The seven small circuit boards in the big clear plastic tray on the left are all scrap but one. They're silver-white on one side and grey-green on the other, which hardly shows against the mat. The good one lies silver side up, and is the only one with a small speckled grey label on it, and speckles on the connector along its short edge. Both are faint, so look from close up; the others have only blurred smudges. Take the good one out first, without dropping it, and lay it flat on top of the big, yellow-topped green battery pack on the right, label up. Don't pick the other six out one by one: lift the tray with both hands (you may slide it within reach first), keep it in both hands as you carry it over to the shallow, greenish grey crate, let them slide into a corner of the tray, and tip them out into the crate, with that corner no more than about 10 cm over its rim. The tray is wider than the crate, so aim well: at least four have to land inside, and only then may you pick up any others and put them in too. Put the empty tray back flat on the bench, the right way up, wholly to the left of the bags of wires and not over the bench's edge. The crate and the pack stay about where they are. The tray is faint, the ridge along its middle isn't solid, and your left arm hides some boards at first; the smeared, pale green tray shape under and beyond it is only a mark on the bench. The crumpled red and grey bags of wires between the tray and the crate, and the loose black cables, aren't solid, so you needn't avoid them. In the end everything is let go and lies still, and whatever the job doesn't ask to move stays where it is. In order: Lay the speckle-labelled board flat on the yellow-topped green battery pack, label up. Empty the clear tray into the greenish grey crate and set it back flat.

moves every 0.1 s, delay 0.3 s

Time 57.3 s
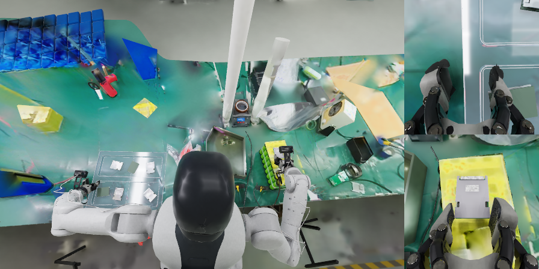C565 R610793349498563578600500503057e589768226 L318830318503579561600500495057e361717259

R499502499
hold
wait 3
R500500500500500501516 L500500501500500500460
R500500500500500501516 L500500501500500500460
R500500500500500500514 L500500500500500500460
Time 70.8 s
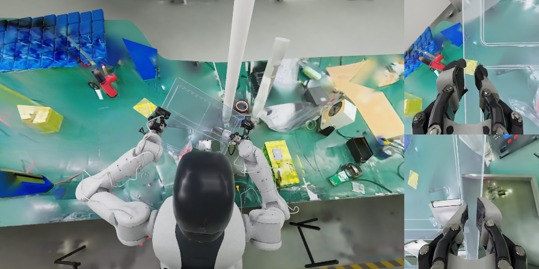C565 R541780378478565573582553478012e585772268 L441729387506532595582553477012e374732288

R521488501509507503490 L528476507510507502490
R521488501509507503490e480510481 L528476507510507502490
R523489503511507503490e476511480 L529477507512507501490e514510511
R524490504512508502490 L531478507513508501490e515512510
R525493505513509502490 L530483507514508500490
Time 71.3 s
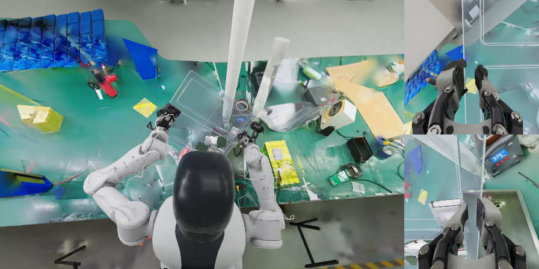C565 R552774379485552584578559478012e579776258 L455717391517517597577559476012e379734295

R525493507514509501490 L529484506515508500490
R524496507514509501490 L527489504515508500490
R523496507515508501490 L526489503516509499490
R521498506514508501490 L524492501515508499490
R520499506514508501490 L522493500515508499490
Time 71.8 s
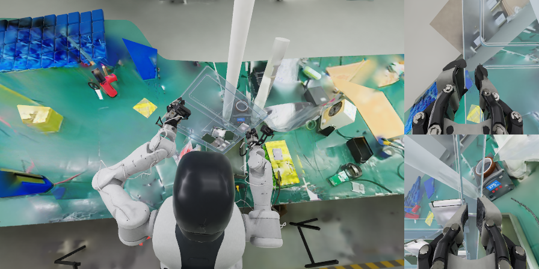C565 R564768382497531595575564482012e570780250 L469708394529496596574564480012e385738299

R517499505515508501490 L519494496516508499490
R515500503515508501490 L516495493516507499490
R512502500515507501490 L513497488516507499490
R510502498515507500490 L511498485516507499490
R507504495515507500490 L506501479516506500490e502514489
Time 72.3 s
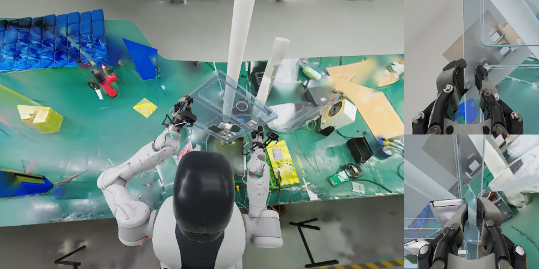C565 R575764385511502599574567491012e562781246 L480703394542468585573568489012e388742299

R504504492516506501490 L503502473516505500490e501514487
R500503487515505501490 L499503469515505498490
R499501484514505501490 L497502466515505498490
R498500481513504500490 L496502465513504499490
R498500482511504500490 L496501467511504499490
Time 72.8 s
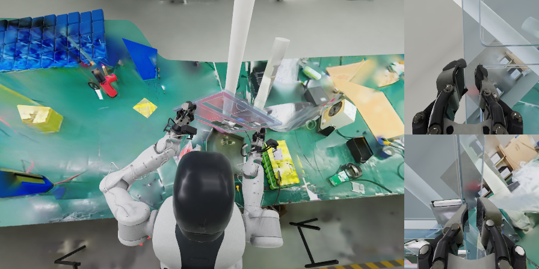C565 R579763383523470593574567504012e555782245 L484702383551443564573568502012e389747294

R499500488506503501490e491500497 L498500478507503499490
R499500490505502501490 L498499482506502499490e500509489
R500498488506502501490 L499498480506502499490e501510488
R500499489505502501490 L498500483505502499490
R499499491504502501490 L498499485504502499490
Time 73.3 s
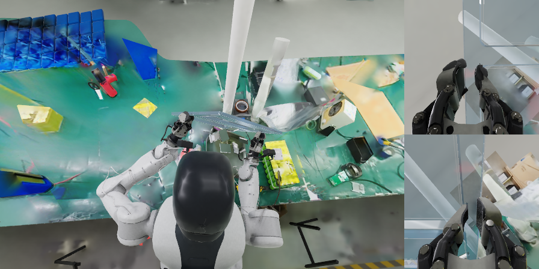C565 R578762375527452583576564512012e552782243 L482703369553431549575566511012e386749288

R499500494 L499498489503501499490
R500500495502501501490 L500498490503501500490e503508492
R500500495 L500498491503501500490e505510491
R500501496502501501490 L499498493
R500500496 L499498493502501499490
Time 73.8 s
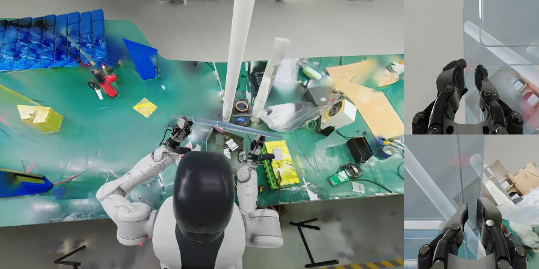C565 R578761371529446579577563515012e551782242 L481703363554427543575564514012e385751285

R500500496502501501490 L499497493
R500500496 L499498493502501499490
R500500497 L500498494e505508493
L500497496e506508494
L500497497
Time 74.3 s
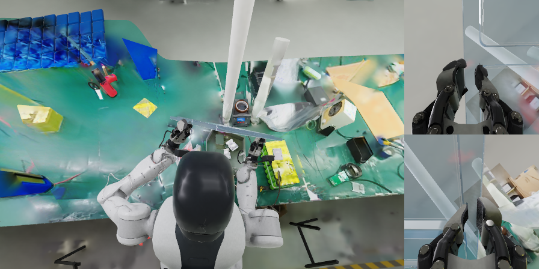C565 R577760368529443577577562516012e550782241 L480704359554426539576563516012e386754282

L501497498
L501497498
L501497498
L501497498
L501498498
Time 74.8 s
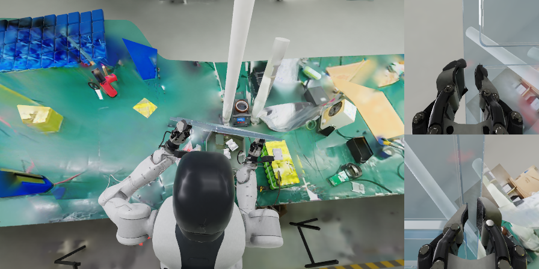C565 R577760368530443577577562516012e550781241 L480704358554425539576563516012e387756280

hold
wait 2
R499500501498499498490 L496503502498499498490
R499499503496498497490 L492507504496498496490
R497496505493496494490 L487513507492496494490
R497493506490495492490 L483517509490495492490
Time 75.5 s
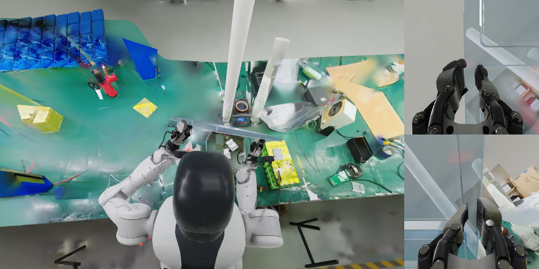C565 R577760368530443577577562516012e550781241 L480703358554425539576563516012e387756279

R496492506489495491490 L481520509488495491490e509516476
R495492507489495490490 L481521508488494491490e511518473
R494491508489494490490 L479522507487494491490
R493491509489494490490 L479522507487494491490
R491491509488495491490 L479522507488495491490e509511476
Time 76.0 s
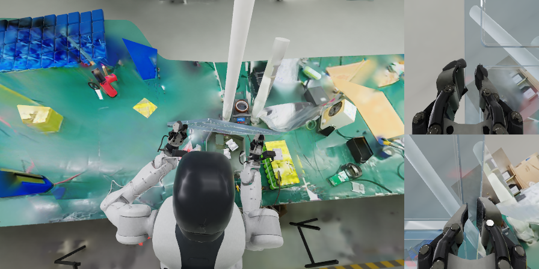C565 R575758371518455587582556513012e555781237 L473711362541427554582556512013e389760273

R490491509488495491490 L479522506488495491490e512512474
R488491509488495490490 L477522505487494492490
R486491509488495490490 L477522505486495492490
R483491508489496491490 L475521504487495492490
R481492508489496491490 L473521504487495492490e506504474
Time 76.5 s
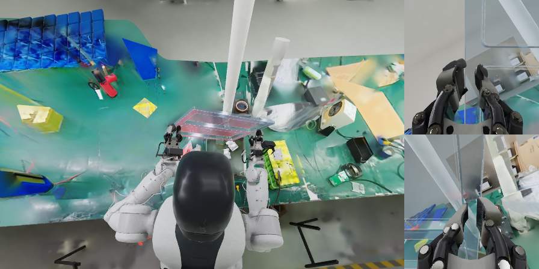C565 R570756376504473596588547510012e562780236 L463721365526435571588546509013e393765262

R477494509488496492490 L471521503487495493490e507503472
R475495510488495492490 L469522502487495493490
R473496511489495492490 L469521502487495494490
R473497512490496492490 L470520502487496494490
R472498513490496493490 L469519501488496495490e498495481
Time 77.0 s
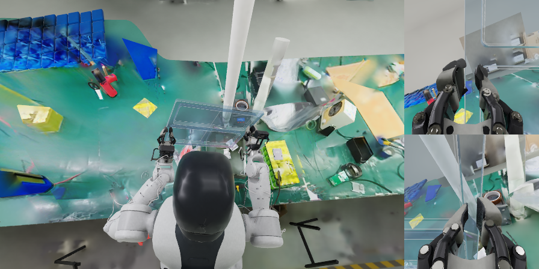C565 R561755380494497600593536507012e569780242 L451732368512452587593535507013e394767251

R471499513490496493490 L469519500489495495490e499496481
R470501513490496493490 L469520500488495495490
R470502513490496494490 L469520500488496495490
R470503513490495494490 L469519499489496496490
R470505513490496494490 L470519499489496496490
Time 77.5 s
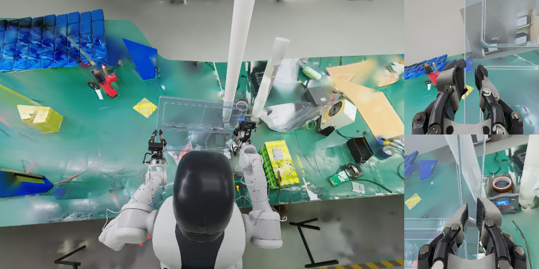C565 R545757386486523596596527507012e571779258 L434744369499475597596525507013e391764241

R470507512489496494490 L470520498488496496490
R469508511489496494490 L470520497488496497490
R470510511489496494490e483490532 L471520497488496497490
R470511510489497495490 L471521497488497497490e498494490
R470513509489497495490 L471521496488497496490e498494490
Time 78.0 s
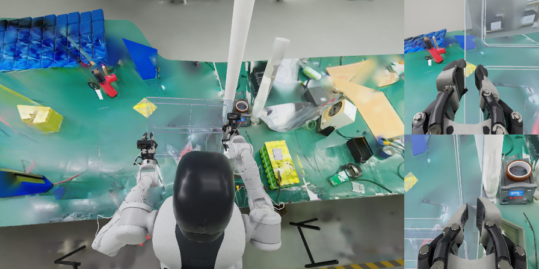C565 R529762391482545588597520510012e568775275 L419754369491498600598518509013e387759236

R470513508489496495490 L471522495488496496490
R471515508489496495490 L472522495487497497490
R471515507489497495490 L472522495487497497490
R471516506489497494490e486480526 L472523494488497497490
R471516507489497494490e485478526 L473523494488497497490
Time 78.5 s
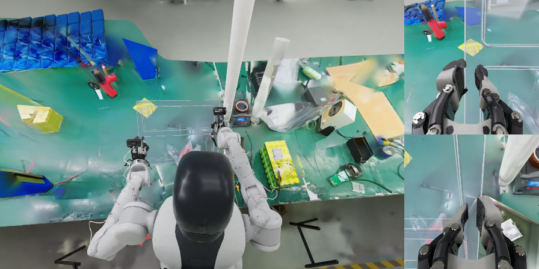C565 R514771395481564574598516512012e559769290 L405765367486521597599513511013e385755232

R472517507489496495490 L473523495488497497490
R472517506489496495490 L473521495488497497490
R473519504489497495490 L474523493488497497490
R473520502489497495490 L474523493488497497490
R475522499490497495490 L475525491488498497490
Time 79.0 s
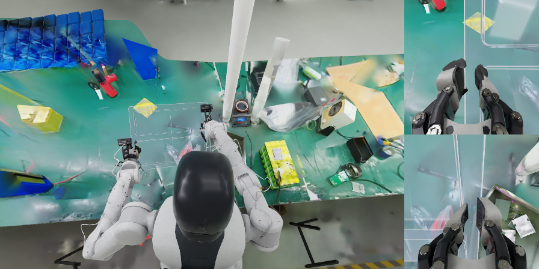C565 R500781397483580557598511514012e550759301 L392776364483542589599509514013e382752231

R476522497490497495490e480475514 L476526489489498497490e499499500
R478524493491497496490e482477511 L478527486490498497490e502500497
R482523491492498495490 L481528484490498497490
R484525488493499496490 L483529482491499497490
R486526485493499497490 L485530481492499498490
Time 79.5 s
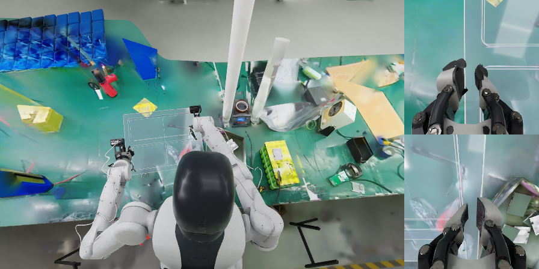C565 R486793396486591539598508517012e538749308 L380788359483560578598506517013e380750232

R490526482494499497490 L488530479493499498490
R492525481495499497490 L490530478494500498490
R493526479496499497490e499506496 L491531477495500498490
R495527478496499497490e502508496 L492531477495500498490
R497527479497499497490 L494531478495500498490
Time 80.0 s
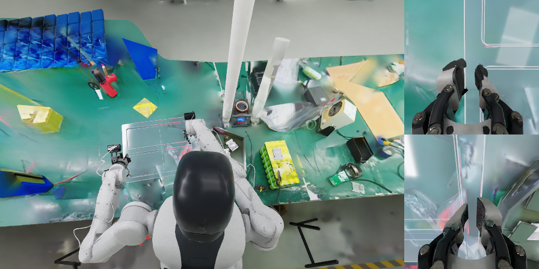C565 R480805390490596527598506517012e530744308 L374800352485570569598504518013e380749229

R497527480497500498490 L495530479495500498490
R499518487 L496521486497500499490
R499515490499499498490 L497519488497500499490
R499516492 L497519489
R499517491499499498490 L497520488497500499490
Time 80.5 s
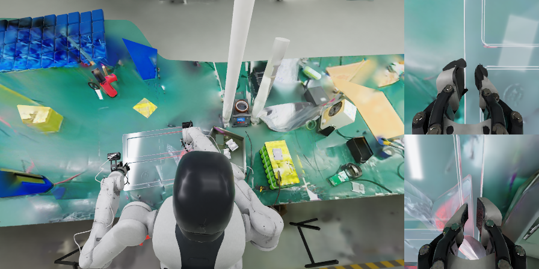C565 R476819378493598519599504516012e529748305 L370814341487576564599503517013e382748224

R500513493e501499501 L498516491
R500510496e501498502 L498514494e505505499
R503508500 L501513496
R502507501500500499490 L500511498
R501507500 L499509498
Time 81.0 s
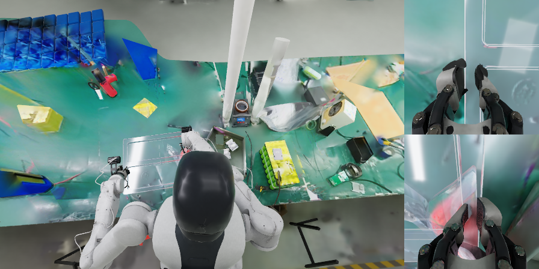C565 R475826373493598517599504516012e528750304 L368821337487578561599502517013e383748223

R501505501 L499508498
R502505501 L500507498
R502505501 L500508498
R502505500 L500508498499501500490
R502503500 L500506498
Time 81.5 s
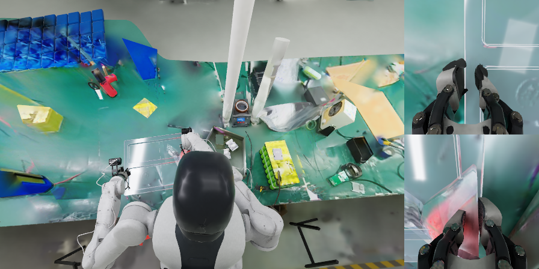C565 R475830373494598516599503516012e526749304 L368825336488578561599502517013e385750223

R501501502 L500504499
R501501502 L500503498
R502500502 L500503498
R502500502 L500503498
R501500502 L500503498
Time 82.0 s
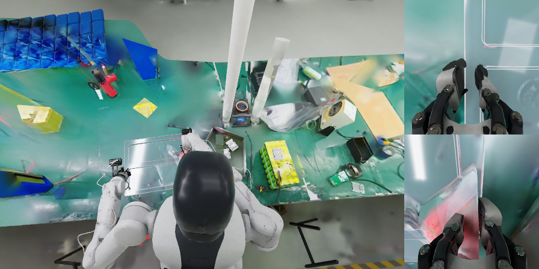C565 R475831372494599516599503516012e526749303 L368826336488578561599502517013e385750223

R501500502 L500503498
R501500502 L499502499
R501500502
hold
hold
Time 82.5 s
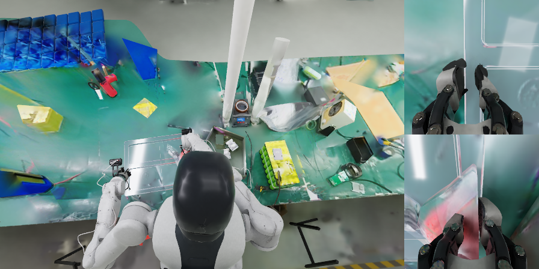C565 R475831372494599516599503516012e526749303 L368827335489578561599502516013e385750223

hold
hold
R501500501500500500540
R501500501500500500540
R501499501500500500537
R500499501500500500517
R500499500500500500505
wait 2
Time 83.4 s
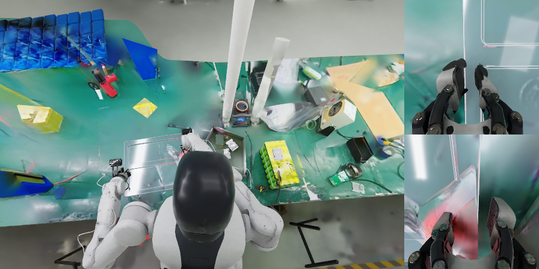C565 R475831373495598517599503516053e526749303 L368827335488579561599502516012e385750223

R501502499
R501494499
R500486499
R499476500502498500500 L497499499
R500471500503497500500 L492500497
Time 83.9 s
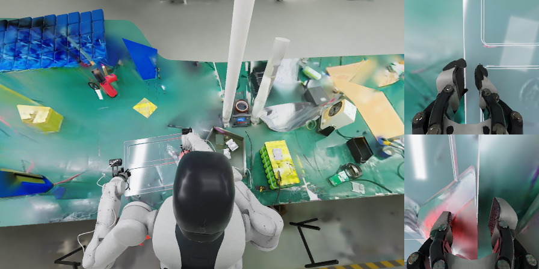C565 R475831372495599516599503516056e527749303 L368827335488579561599502516012e385750223

R501468499505495502500 L486501495
R503468498507493503500 L481501493499501500490
R505472496510490503500e540509503 L475501491
R505475494512488503500e542507502 L471501490500501500490
R507476495513487503500 L468502488
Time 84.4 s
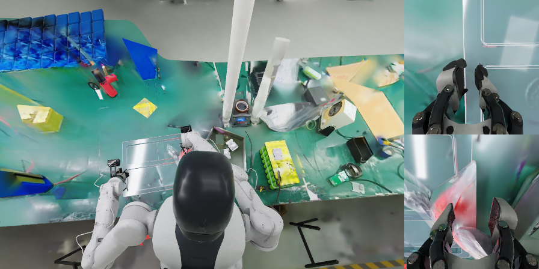C565 R476818372492598520598503521056e536753304 L364827334489579561599502515012e384749223

R505477494512488504500 L466501487500501500490
R504480494510489503500 L466501487
R504482494509490502500e527498500 L465501487500501500490
R503486496507493502500e523495502 L466502487
R504489498506495501500 L465502487499501500490
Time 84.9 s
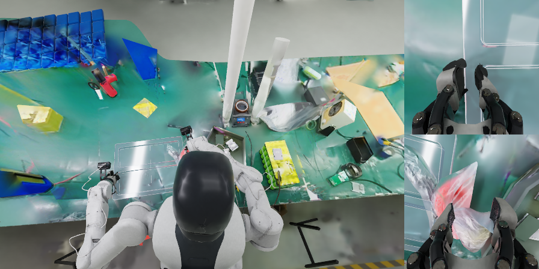C565 R478806370482592536592503539056e553757304 L352827330491579561599502513012e381746223

R501494499503497501500 L466501488
R500498500 L465500489500501500490
Re504493505 L465500488
Re505492506 L465501488500501500490
R501499502 L466501489
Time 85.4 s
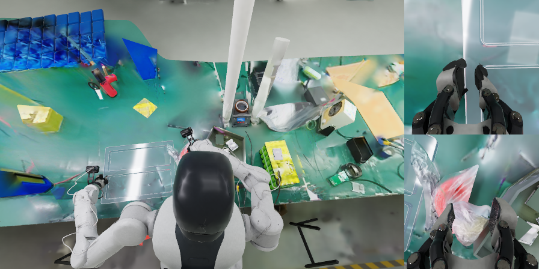C565 R480800368475587543587501550056e562756303 L334827324493579561600502509012e377742226

R500499501 L468501489500501500490
L479501492
L482501493
Re503492505 L484502493500501500490
Re504491506 L483502493
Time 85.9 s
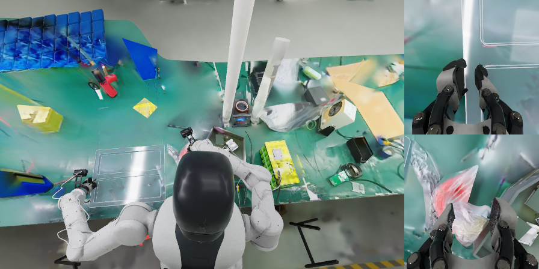C565 R480800368475587543587501550056e563755305 L318827319494579562600502507012e372740232

R503499502 L486502495
L489503496499501499490
L492504496
L493504497
L494504497
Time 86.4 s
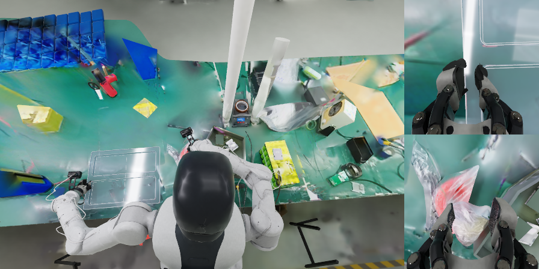C565 R479800368475587543587501550056e564753306 L310828316495579562600502505012e370740238

L495504498500500499490
L495504498
Re502494504 L495503498e496496511
Re502494504 L496502498e496495509
L498503497
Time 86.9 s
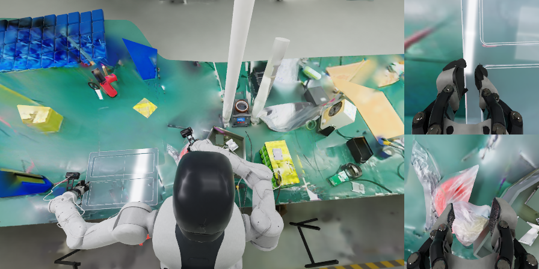C565 R480800368475587543587501550056e565753306 L307829315497579561600501504012e370740243

L500502498
L500502498
L500502498
L500502498
L500501498
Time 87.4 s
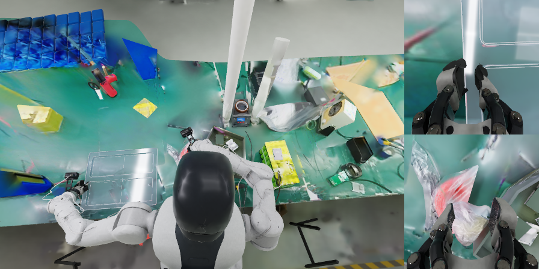C565 R480799368475587543587501550056e565751307 L306829315497579562600501504012e369739245

L500501498
L500502498
L500502498
L500502498
L500501498
L500501498
L500501498
L500502498500500499540
L500502498500500499540
L500500500500500500537
L501497503501501500517
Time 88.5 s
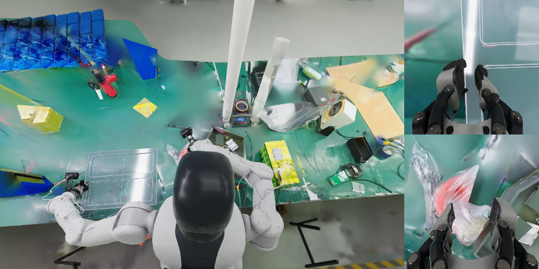C565 R480800368475587543587501550056e565751307 L306830315497579562600500504016e369739246

L500498503501500500505
L500499502
hold
hold
L501493495
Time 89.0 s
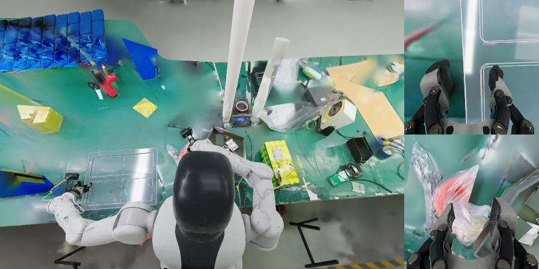C565 R480800368475587543587501550056e565751307 L306830315497579561600500504056e369739245

L501486489
L500477480
L501472476
L501472475
L501475477e497470477
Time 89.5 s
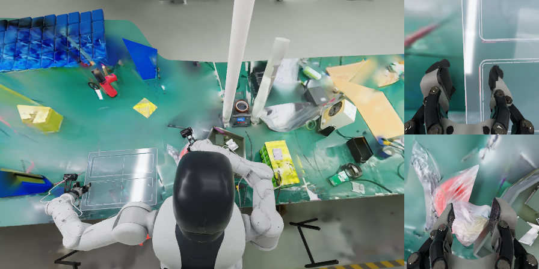C565 R480800368475587543587501550056e565751307 L306826312497578562600500505056e368736241

L500486486e497480489
L501497494
hold
hold
hold
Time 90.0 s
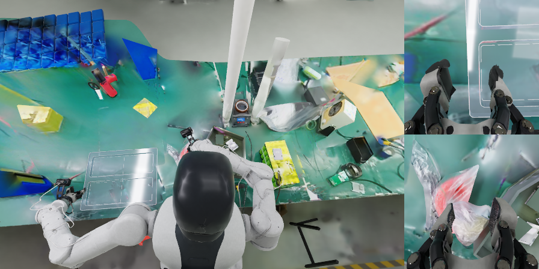C565 R480800368475587543587501550056e565751307 L306815303497579562600500505056e367725229

hold
hold
hold
hold
hold
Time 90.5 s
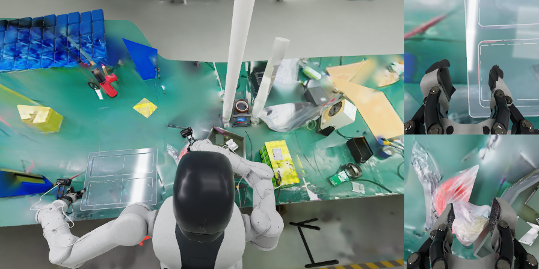C565 R480800368475587543587501550056e565751307 L307815303497579562600500505056e367725229

hold
hold
hold
hold
hold
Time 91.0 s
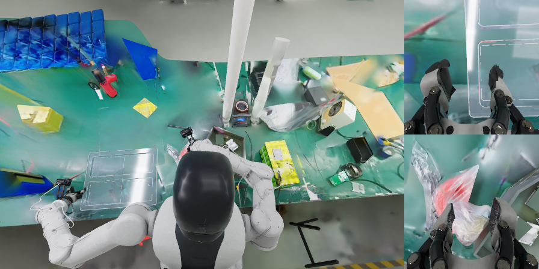C565 R480800368475587543587501550056e565751307 L307815303497579562600500505056e367725229

hold
hold
hold
hold
hold
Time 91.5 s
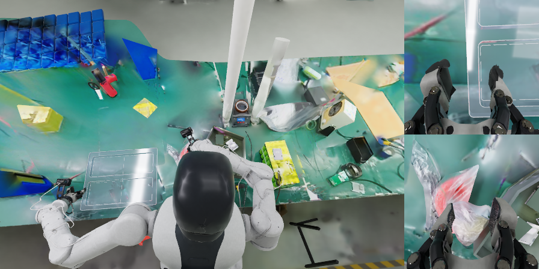C565 R480800368475587543587501550056e565751307 L307815303497579562600500505056e367725229

done
